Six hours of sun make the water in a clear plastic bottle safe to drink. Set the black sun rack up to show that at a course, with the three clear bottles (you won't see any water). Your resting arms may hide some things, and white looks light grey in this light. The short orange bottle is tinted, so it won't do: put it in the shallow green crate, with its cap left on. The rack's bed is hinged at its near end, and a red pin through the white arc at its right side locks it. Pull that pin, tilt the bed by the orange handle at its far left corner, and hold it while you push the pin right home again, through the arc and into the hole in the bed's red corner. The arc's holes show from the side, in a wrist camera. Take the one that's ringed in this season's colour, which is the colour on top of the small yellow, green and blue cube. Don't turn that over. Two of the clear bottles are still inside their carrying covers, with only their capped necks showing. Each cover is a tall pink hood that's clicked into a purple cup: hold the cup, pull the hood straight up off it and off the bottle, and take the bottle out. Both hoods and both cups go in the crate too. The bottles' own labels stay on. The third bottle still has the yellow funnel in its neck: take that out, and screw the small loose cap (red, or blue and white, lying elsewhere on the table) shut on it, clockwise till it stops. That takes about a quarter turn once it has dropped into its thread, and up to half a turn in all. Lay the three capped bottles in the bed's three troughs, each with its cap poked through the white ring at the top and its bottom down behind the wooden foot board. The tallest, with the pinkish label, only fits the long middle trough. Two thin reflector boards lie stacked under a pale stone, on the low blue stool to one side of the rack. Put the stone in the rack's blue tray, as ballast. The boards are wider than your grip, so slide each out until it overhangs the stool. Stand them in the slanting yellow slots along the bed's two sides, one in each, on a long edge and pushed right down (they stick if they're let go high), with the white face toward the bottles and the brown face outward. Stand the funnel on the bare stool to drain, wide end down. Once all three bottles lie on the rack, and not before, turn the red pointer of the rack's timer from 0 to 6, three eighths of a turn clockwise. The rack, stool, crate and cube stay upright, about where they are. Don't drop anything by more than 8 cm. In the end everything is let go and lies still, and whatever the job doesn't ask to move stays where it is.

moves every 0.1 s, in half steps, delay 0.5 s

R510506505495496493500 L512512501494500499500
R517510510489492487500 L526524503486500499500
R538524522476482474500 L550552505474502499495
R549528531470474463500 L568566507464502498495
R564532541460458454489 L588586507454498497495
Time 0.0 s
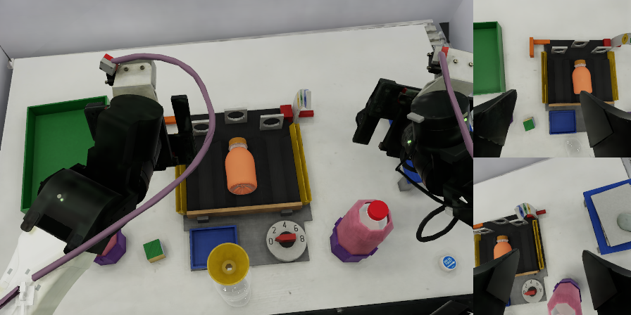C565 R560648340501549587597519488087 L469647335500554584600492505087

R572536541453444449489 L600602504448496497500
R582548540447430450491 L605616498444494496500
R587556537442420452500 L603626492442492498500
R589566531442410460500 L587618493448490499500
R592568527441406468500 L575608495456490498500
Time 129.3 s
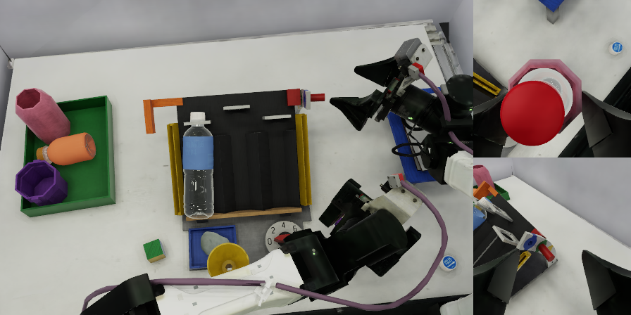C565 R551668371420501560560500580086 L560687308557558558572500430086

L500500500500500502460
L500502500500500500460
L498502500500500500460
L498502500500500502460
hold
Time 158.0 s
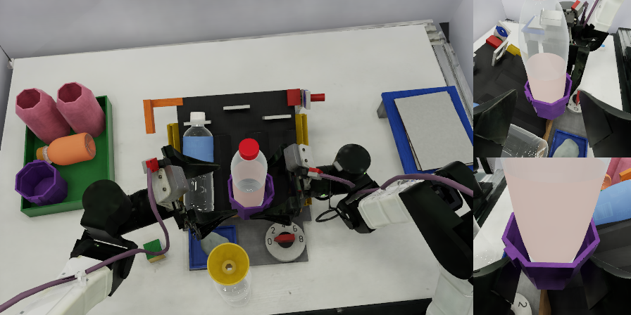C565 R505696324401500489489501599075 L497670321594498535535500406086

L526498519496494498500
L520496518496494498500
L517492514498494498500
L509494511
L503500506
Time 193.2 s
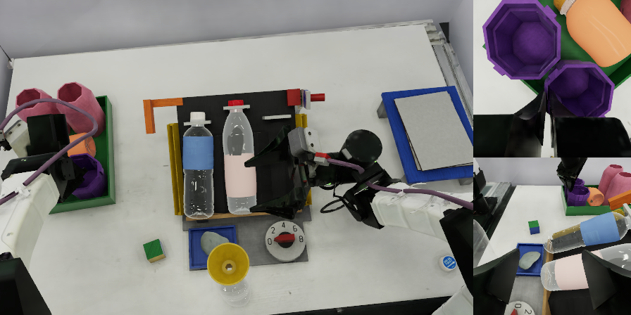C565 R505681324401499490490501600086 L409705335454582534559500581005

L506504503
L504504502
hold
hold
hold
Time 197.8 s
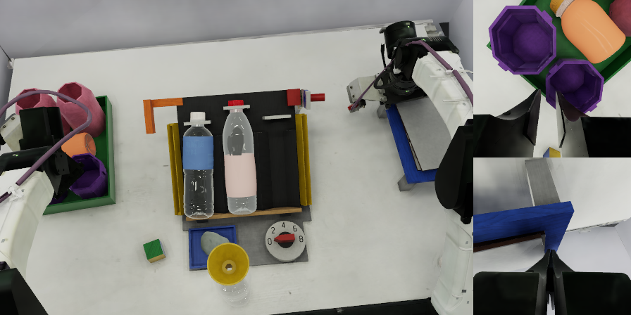C565 R602705390527592529484475595000 L410699336456583535559498581021

R512486501
R512486501
R510488499
R506488501
R502488500
R500488500
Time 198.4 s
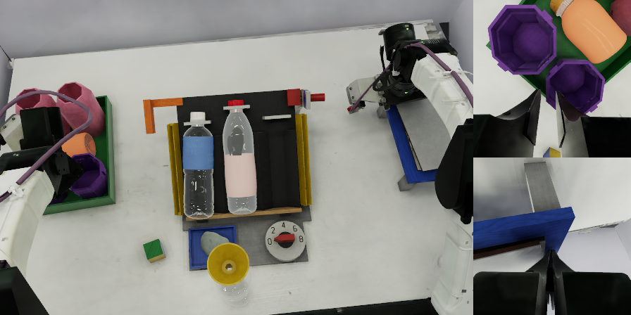C565 R602706390528592529484475595000 L410699336456583535559498581021

R500488500
R500488500
R498488500
R498490500
R498494500
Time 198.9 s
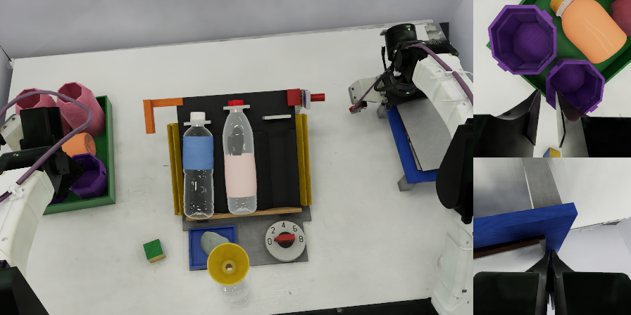C565 R603706390529591529484474595000 L410699336456583535559498581021

hold
hold
R498504500
R498504500
hold
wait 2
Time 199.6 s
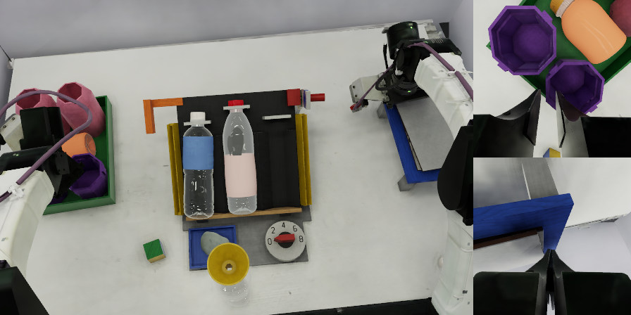C565 R603704390529591531484473595000 L410699336455582535559498581021

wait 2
R498504500498500500533
R498504500498500500533
R498502500498500500527
R498506496
R498506496
R498506496
R498506496
R497506492
R495506485
R496508480
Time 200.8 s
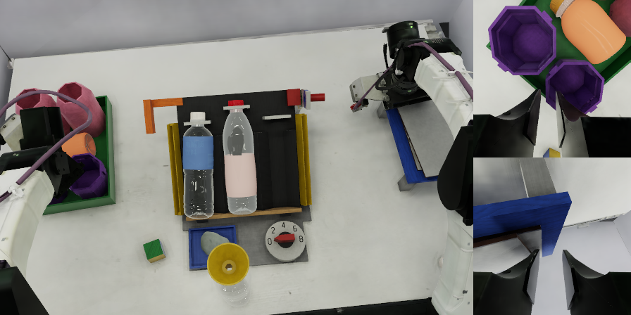C565 R604704391530590531484473595032 L410699336455582535559498581021

R501508470
R504508462
R504508460
R504508460
R504508460
R504508460
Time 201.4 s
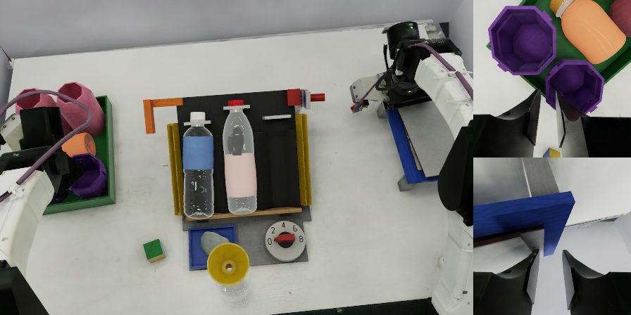C565 R604704390530590531484473595032 L410699336455582535559498581021

R504508458
R504506464
R503504468
R502490482
R501476492
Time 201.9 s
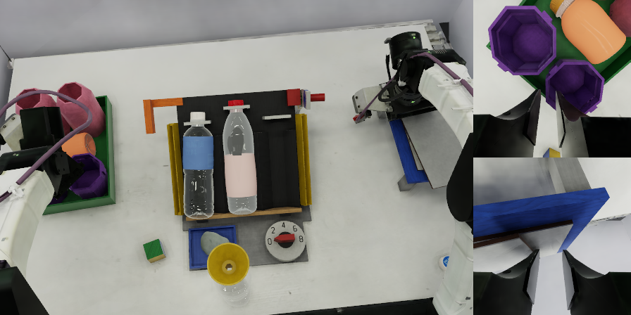C565 R604704383531590530483475595032 L410699336455582535559498581021

R503456494
R502434496504502504500
R495414487510510503500
R490400479516518500500
R483414450520536498506
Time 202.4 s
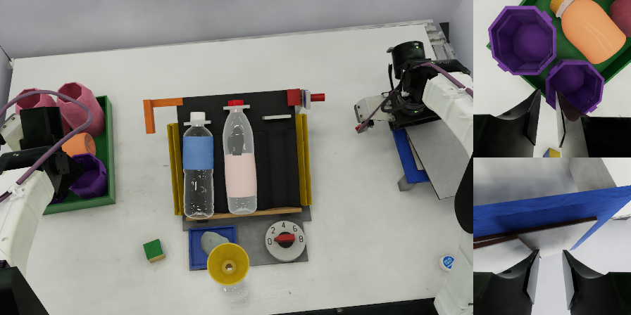C565 R605704378531591529483475595032 L410699336455582535559498581021

R479428430523550494506
R466444412531564491500
R466462394537574490500
R468480378546582486500
R470486374556588481500
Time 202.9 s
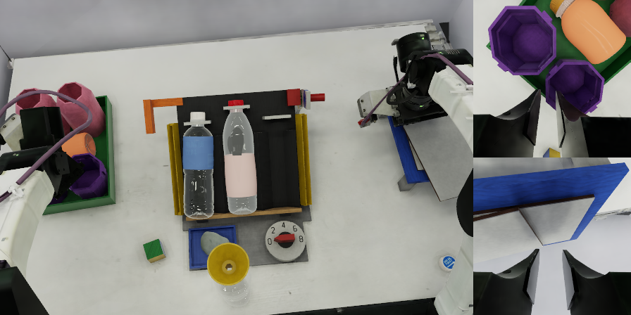C565 R605695374531591527490475596033 L410699336455582535559498581021

R472494377567588476500
R472500379575586473500
R477514385581576470500
R483522390586568466500
R497526405584554466500
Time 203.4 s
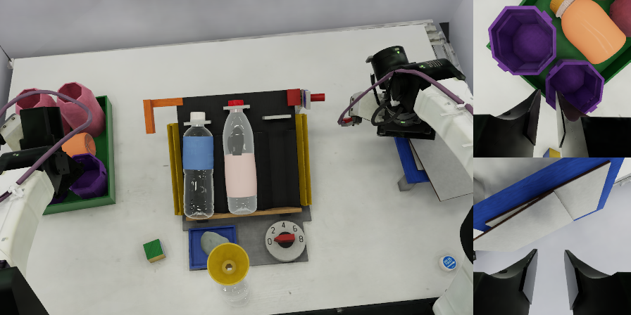C565 R596689358544586527519462590037 L410699336455582535559498581021

R508526420584542466500
R523530448575530471500
R533536469565522476500
R539528492548512481500
R537520508536506485500
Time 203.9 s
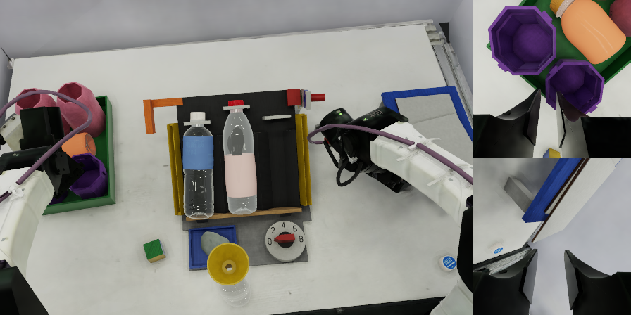C565 R588694335568567530542430558037 L410699336455582535559498581021

R528512517527500491500
R526510519521500492500
R519504516515498491500
R513498513511496491500
R511494511509494489500
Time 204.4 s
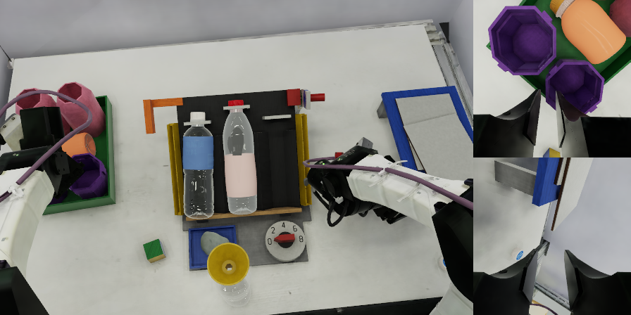C565 R591700324582547534539412526037 L410699336455582535559498581021

R511494507507494489500
R512494505507496489500
R512494505505496488500
R510492505505496490500
R506494505505498494500
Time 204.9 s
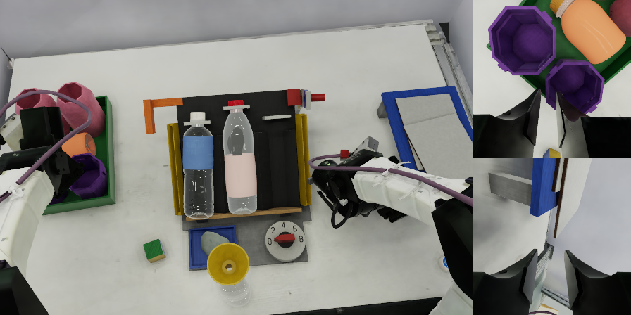C565 R593702325582544536540410519037 L410699336455582535559498581021

R504496502
hold
hold
hold
hold
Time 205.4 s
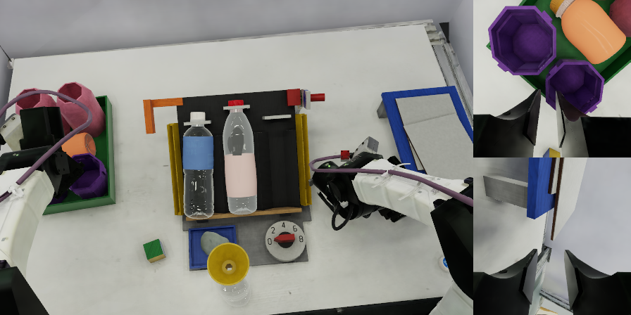C565 R594702326583540538537409517037 L410699336455582535559498581021

R489498491498498502500
R479494484498494504500
R470488479500488500500
R464480474502482496500
R482490478507484491500
R505498486512490485500
R524506496510496483500
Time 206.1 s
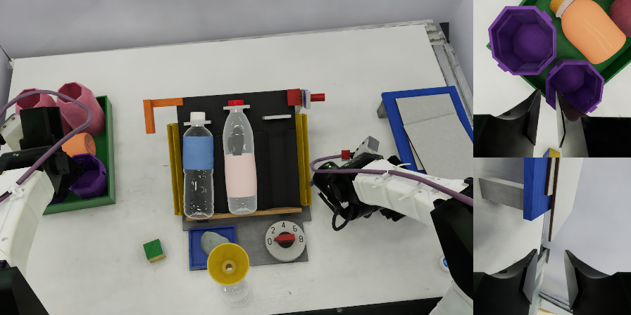C565 R595702326583539539535408517037 L410699336455582535559498581021

R529510509510500485500
R525512515509502489500
R524514516507504491500
R517514514503502492500
R513512511
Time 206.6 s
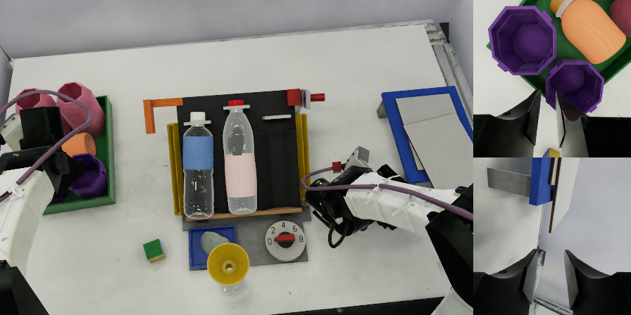C565 R592701323582534547529406518037 L410699336455582535559498581021

R507510507
R504508504
R500506504
R498504504
R500504502
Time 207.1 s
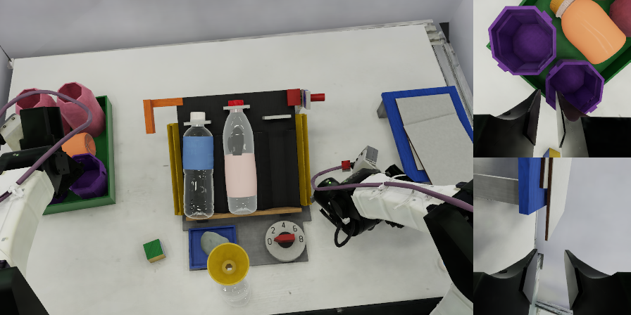C565 R597702325584527547524404512037 L410699336455582535559498581021

R500504500
R500504500
R500504500
R500504500
hold
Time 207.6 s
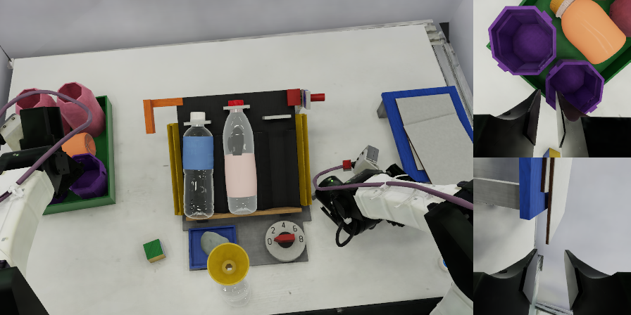C565 R598702325584527547524404512037 L410699336455582535559498581021

hold
hold
hold
R506502499
R512506499
